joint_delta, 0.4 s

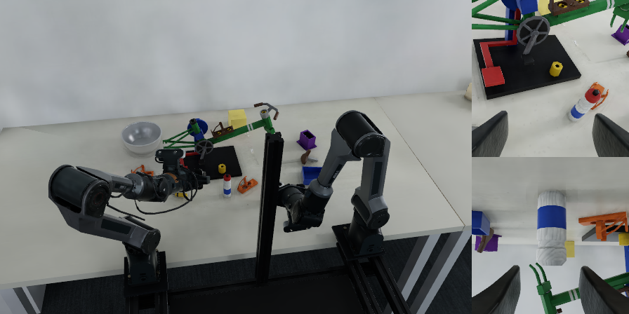R joints 97 101 -21 -75 63 -16, 170 -115 87, 87 1 -49, 0 100 2, 46. L joints -40 57 -6 -20 -16 0, 211 151 144, 71 -45 -53, -39 -89 23, 67. Camera -688 184 1000, 74 -13 -66, -16 -99 2

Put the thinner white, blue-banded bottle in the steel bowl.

R500493498508497489501 L294795497375197495482
